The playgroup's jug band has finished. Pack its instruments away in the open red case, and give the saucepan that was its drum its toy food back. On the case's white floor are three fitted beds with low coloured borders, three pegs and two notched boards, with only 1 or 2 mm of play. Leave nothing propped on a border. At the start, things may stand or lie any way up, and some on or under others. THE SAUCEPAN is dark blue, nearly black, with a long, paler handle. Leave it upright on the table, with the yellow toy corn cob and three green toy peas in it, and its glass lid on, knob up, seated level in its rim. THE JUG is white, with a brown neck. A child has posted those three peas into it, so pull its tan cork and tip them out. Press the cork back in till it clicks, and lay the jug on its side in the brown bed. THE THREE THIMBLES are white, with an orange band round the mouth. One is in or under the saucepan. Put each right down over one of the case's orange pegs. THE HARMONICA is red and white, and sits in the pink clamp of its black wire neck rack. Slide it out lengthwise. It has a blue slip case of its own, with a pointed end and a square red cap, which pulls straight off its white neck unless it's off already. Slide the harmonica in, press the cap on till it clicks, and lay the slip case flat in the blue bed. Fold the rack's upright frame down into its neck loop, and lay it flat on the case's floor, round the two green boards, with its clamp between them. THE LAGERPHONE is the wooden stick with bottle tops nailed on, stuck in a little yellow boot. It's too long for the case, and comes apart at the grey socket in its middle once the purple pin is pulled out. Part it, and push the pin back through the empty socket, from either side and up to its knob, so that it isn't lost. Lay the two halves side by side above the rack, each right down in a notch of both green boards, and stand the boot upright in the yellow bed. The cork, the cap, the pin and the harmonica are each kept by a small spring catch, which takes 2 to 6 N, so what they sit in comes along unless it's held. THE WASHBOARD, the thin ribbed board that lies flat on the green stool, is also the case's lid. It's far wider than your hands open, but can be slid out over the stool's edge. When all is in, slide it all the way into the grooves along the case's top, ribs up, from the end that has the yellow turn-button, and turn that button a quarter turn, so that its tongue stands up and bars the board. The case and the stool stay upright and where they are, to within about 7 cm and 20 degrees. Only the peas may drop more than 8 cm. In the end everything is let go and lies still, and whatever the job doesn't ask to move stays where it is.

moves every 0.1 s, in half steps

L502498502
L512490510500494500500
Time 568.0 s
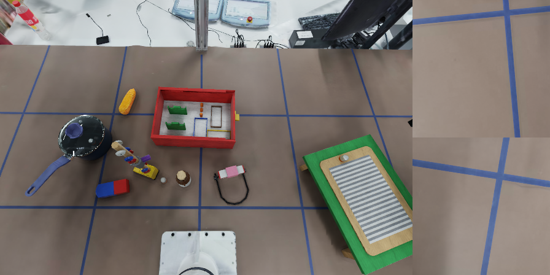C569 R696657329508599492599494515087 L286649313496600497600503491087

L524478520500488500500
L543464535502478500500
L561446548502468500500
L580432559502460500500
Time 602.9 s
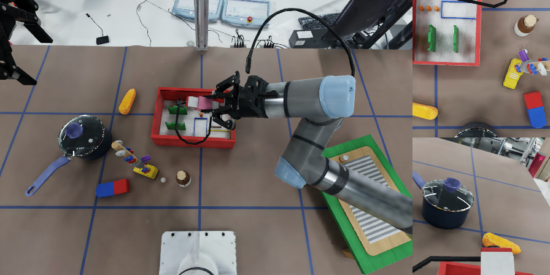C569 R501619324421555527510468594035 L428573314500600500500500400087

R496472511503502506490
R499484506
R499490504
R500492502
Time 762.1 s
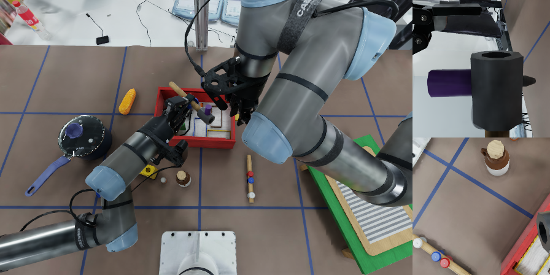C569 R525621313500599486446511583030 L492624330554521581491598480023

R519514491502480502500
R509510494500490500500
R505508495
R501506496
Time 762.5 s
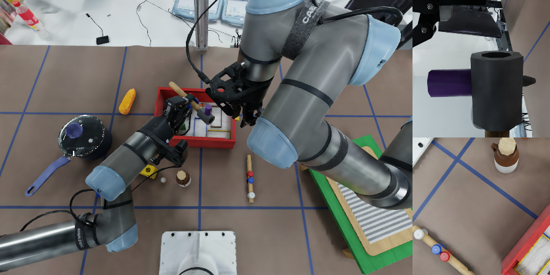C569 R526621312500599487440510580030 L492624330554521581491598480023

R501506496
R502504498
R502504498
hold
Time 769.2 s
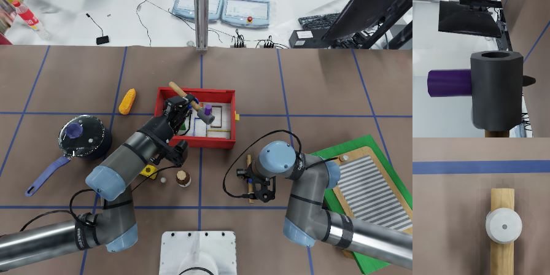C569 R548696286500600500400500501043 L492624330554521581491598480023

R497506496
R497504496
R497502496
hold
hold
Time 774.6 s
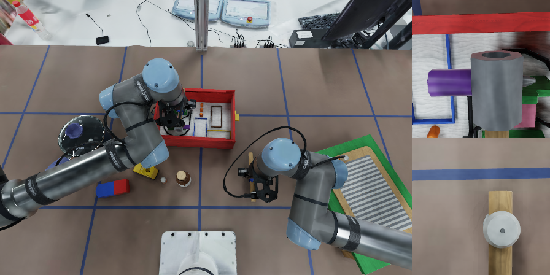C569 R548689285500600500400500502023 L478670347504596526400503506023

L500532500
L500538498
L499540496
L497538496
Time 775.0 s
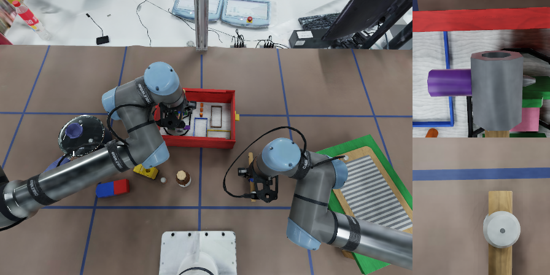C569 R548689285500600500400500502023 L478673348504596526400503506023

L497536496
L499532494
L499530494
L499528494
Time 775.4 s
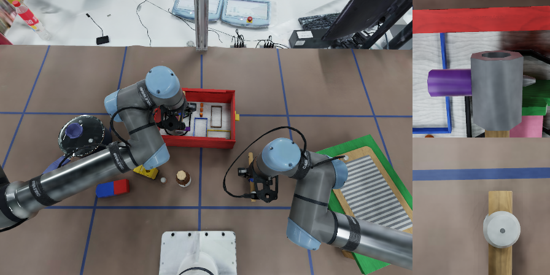C569 R548689285500600500400500502023 L478677348504596526400503506023

L499526494
L499520496
L499520496
L499518496
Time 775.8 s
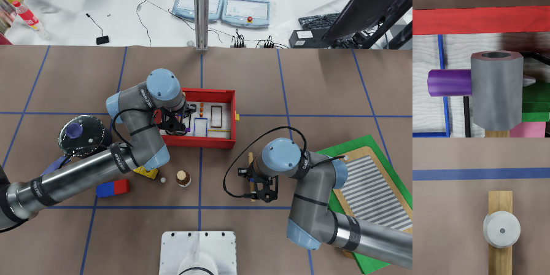C569 R548689285500600500400500502023 L478679348504596526400503506023

L499518494
L499516494
L499516494
L499516494
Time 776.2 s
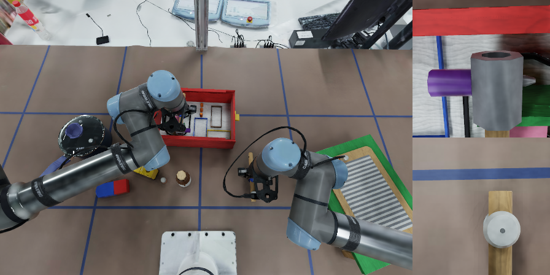C569 R548689285500600500400500502023 L478680348504596526400503506023

L499516496
L499514496
L499514496
L501512496
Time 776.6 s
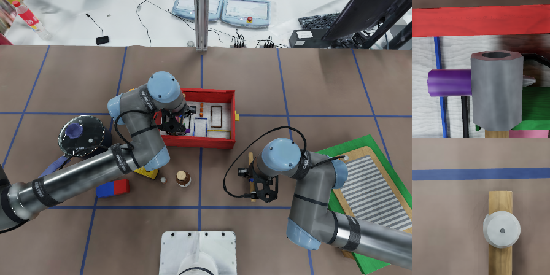C569 R548689285500600500400500502023 L478682348504596526400503506023

L501512494
L501512494
L501512496
L501512496
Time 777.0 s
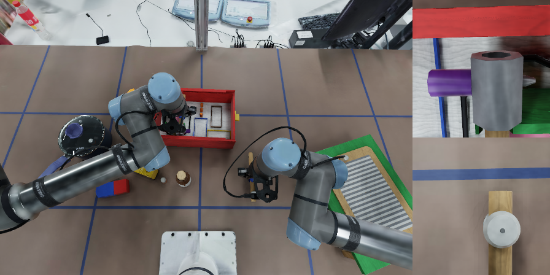C569 R548689285500600500400500502023 L478683347504596526400503506023

L501514496
L501512496
L501510496
L501508496
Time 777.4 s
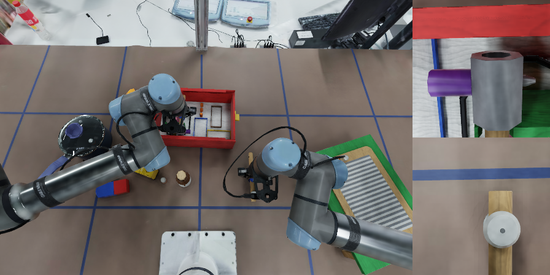C569 R548689285500600500400500502023 L478684348504596526400503506023

L501506496
L501504496
L501502496
hold
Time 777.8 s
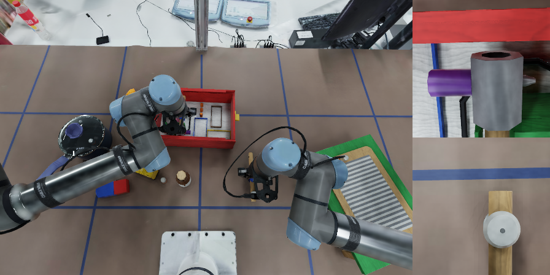C569 R548689285500600500400500502023 L478685347504596526400503506023

hold
hold
hold
L500498500500500500514
L500498500500500500509
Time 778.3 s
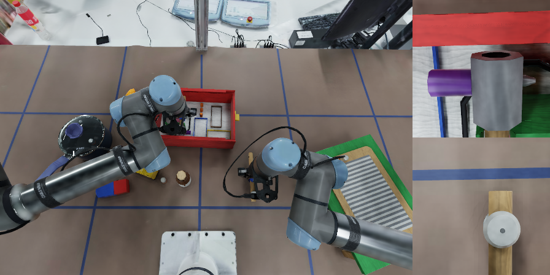C569 R548689285500600500400500502023 L478685347504596526400503506023

L498498500500500500509
L498498500500500500509
L498488502500500500509
L498476502
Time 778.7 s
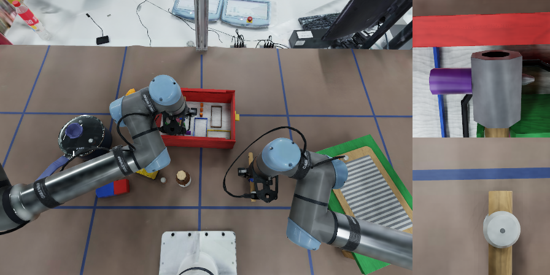C569 R548689285500600500400500502023 L478684347504596526400503506032

L498466502
L498456502
L498458502
L498458502
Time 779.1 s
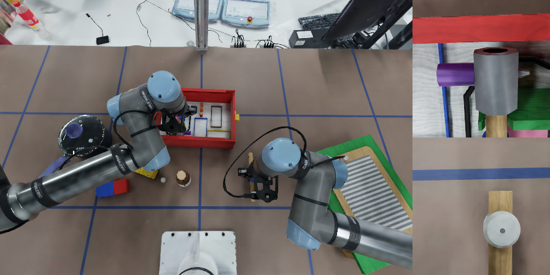C569 R548689285500600500400500502023 L478680347504596526400503506032

L498456502
L497454505
L499452504
L499454504
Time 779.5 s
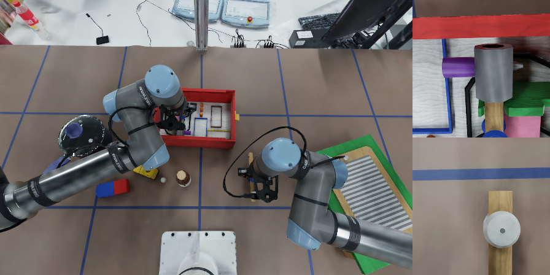C569 R548689285500600500400500502023 L478675347504597526400502506032

L499466504
L501476504
L501484504
L502490502
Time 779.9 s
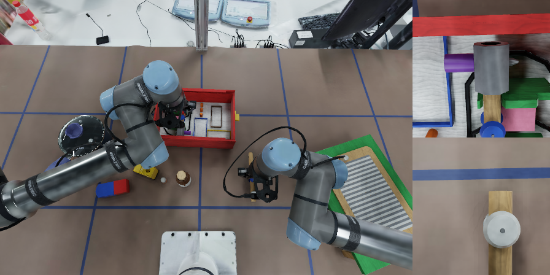C569 R548689285500600500400500502023 L478672347504597526400502506032

L502494502
L502496502
hold
hold
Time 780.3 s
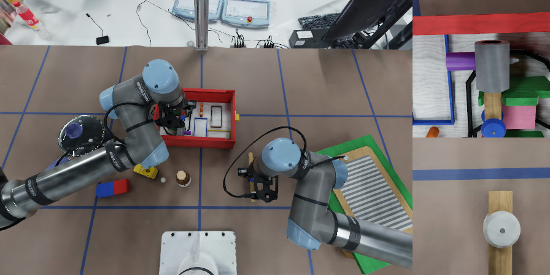C569 R548689285500600500400500502023 L478671347504596526400503506032

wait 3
L497500496498496500500
L489498482496486501500
L477496461492470501500
L464490435489452504500
L447486410485434507500
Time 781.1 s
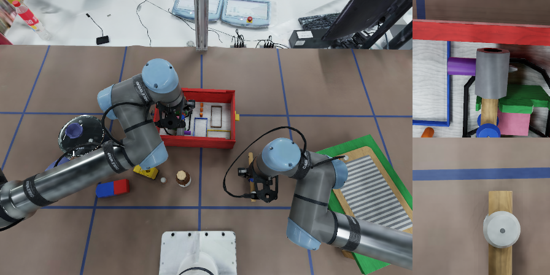C569 R548689285500600500400500502023 L476670344501597524400502496032

L435482386483420509500
L422474370484410513500
L412468361487404517500
L407462356489402518500
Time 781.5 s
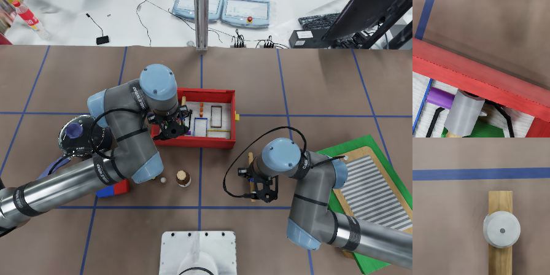C569 R548689285500600500400500502023 L468667330490598516408496461032

L406460360491406520500
L410460372495414519500
L421464390497428519500
L439472417499446514500
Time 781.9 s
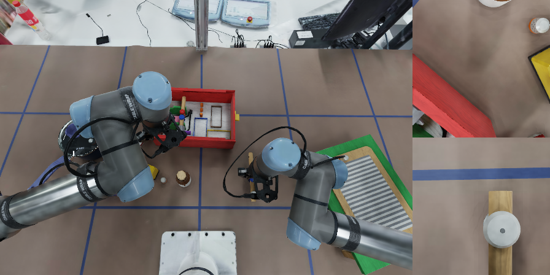C569 R548689285500600500400500502023 L458662316479597508426489434032

L460482444500464510500
L476490466499480506500
L486496480499488504500
L492500487
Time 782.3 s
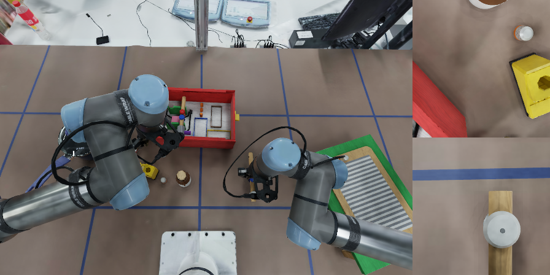C569 R548689285500600500400500502023 L453660310474596504437486423032

L497502492
L499502494
L499502496
hold
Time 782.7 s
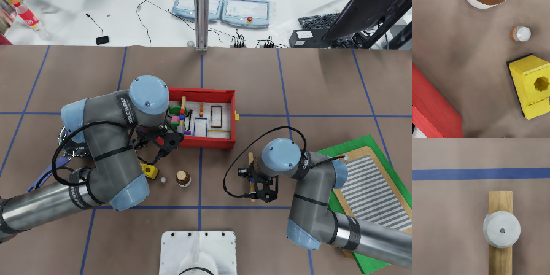C569 R548689285500600500400500502023 L453660309473596503438486423032

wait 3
L497502496502498500500
L489508486502492502500
L477518472503480506500
L461528454504466511500
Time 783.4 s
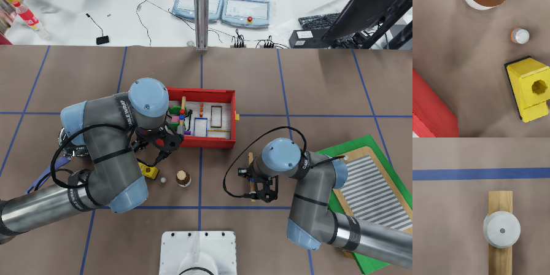C569 R548689285500600500400500502023 L452661308473596503441486421032

L444538435505452515500
L431544419508440521500
L418548405511430527500
L408548396513424530500
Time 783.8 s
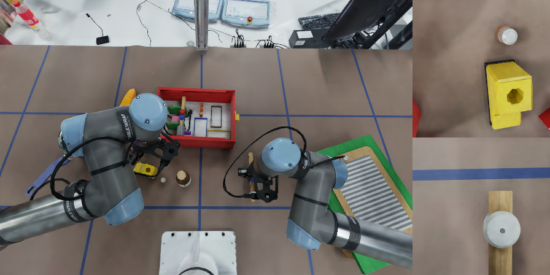C569 R548689285500600500400500502023 L446665300466594499458484411032

L403544391516422534500
L401540392518424535500
L402534396520426535500
L407528403522434535500
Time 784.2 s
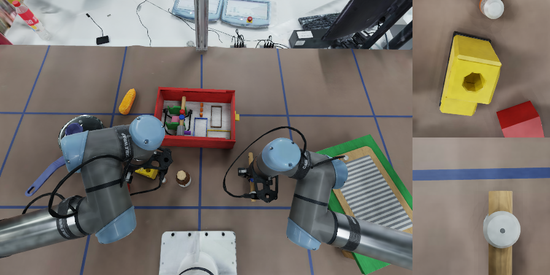C569 R548689285500600500400500502023 L435670287455589492491487401032

L417522413522442531500
L430516429519452527500
L448512448516464520500
L466506468511478514500
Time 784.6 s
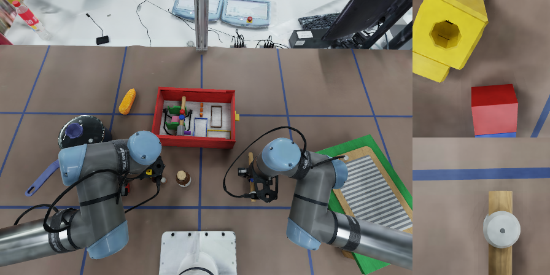C569 R548689285500600500400500502023 L425673276446583487517496402032

L478504481508488509500
L488502492503494504500
L493500497
L496500499
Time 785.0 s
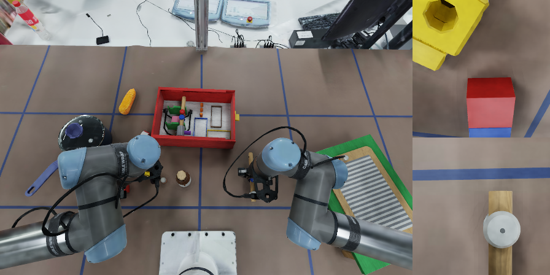C569 R548689285500600500400500502023 L423674275445582487521499402032

hold
hold
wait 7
L504512501500500502531
L509524503500500502531
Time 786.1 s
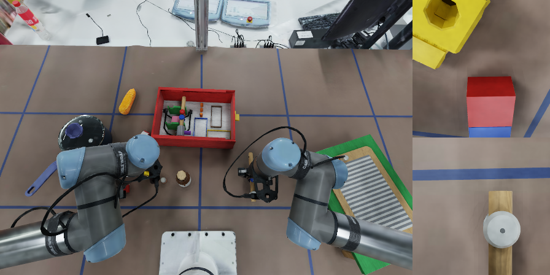C569 R548689285500600500400500502023 L423674275445582487521498402032

L513534502502500502531
L517542503502500502531
L516544501502500500522
L516546501500500500507
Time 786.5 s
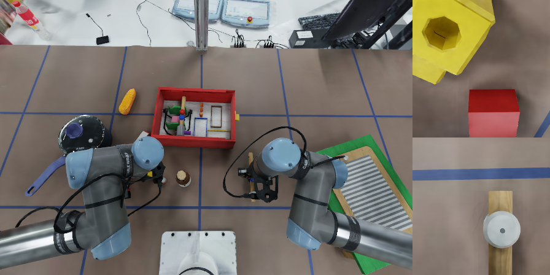C569 R548689285500600500400500502023 L424678275445582487522499402063

L516548501
L514548500
L514546500
L512542498
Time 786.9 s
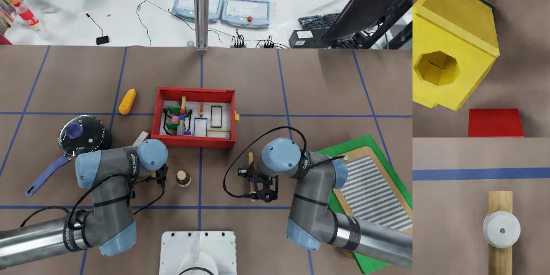C569 R548689285500600500400500502023 L426683276445582487522499402062

L510532498
L504530497
L499526496
L495526495
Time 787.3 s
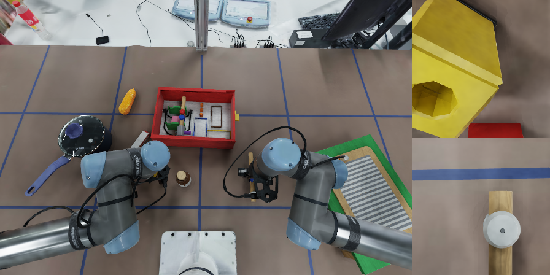C569 R548689285500600500400500502023 L427687276445582487522499402062

L493526495
L491526494
L491524494
L491520495
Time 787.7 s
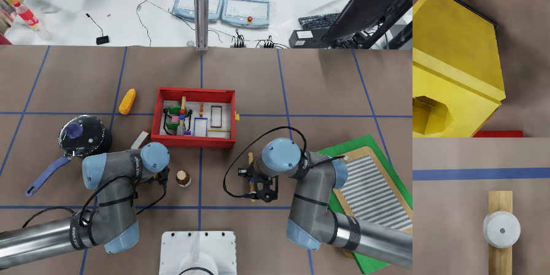C569 R548689285500600500400500502023 L426689276445582487522499402062

L491518495
L491516495
L493516495
L493514495
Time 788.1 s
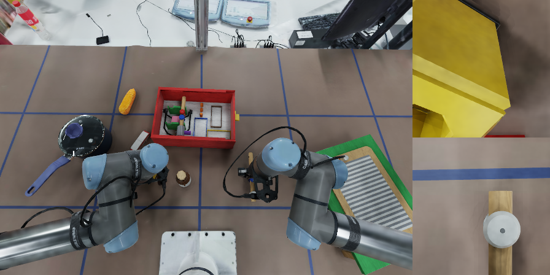C569 R548689285500600500400500502023 L425691275445582487522499402062

L493514495
L493512495
L493510495
L493510495
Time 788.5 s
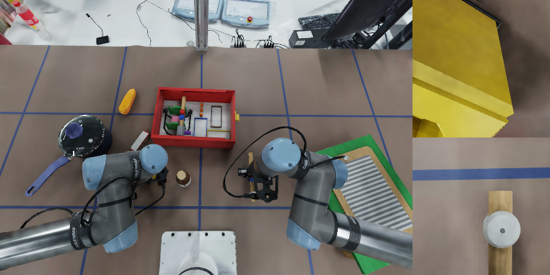C569 R548689285500600500400500502023 L424692275445582487522499402062

L493510495
L493510495
L493510495
L493510495
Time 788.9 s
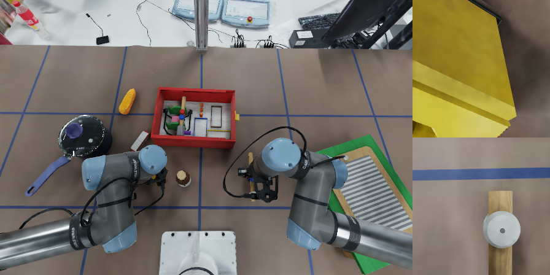C569 R548689285500600500400500502023 L423693275445582487522499402062

L495510495
L495510497
L495510497
L495510497
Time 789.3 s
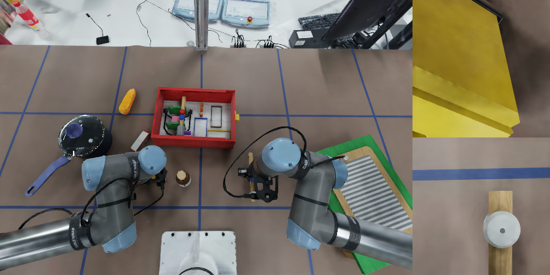C569 R548689285500600500400500502023 L423694275445582487522499402062

L495508497
L495506497
L497504496
L497504496
L499502496
hold
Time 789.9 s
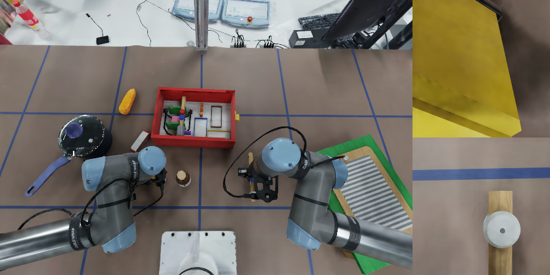C569 R548689285500600500400500502023 L422695275445582487521499402062

hold
hold
L500500500502500500460
L500500500502500500460
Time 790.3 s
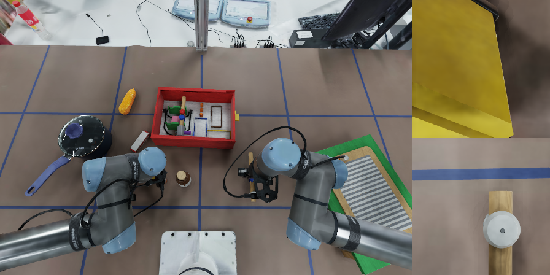C569 R548689285500600500400500502023 L422695274444582487521499402062

L500500502502500500460
hold
L502498502500500500460
L502498500500500500460
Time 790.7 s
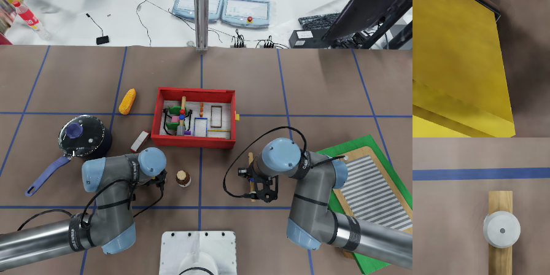C569 R548689285500600500400500502023 L422695274444582488521500402049

L500498500500500500460
L500486500500500500460
L500474500
L500464500
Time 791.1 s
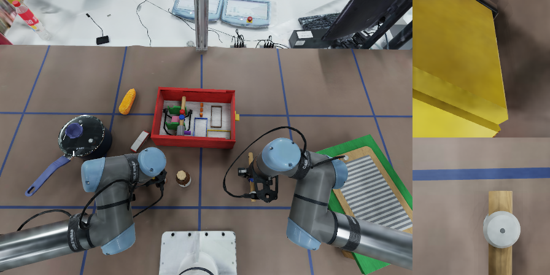C569 R548689285500600500400500502023 L422694274444582488521500402049

L500458502
L498456502
L492456503
L484458503
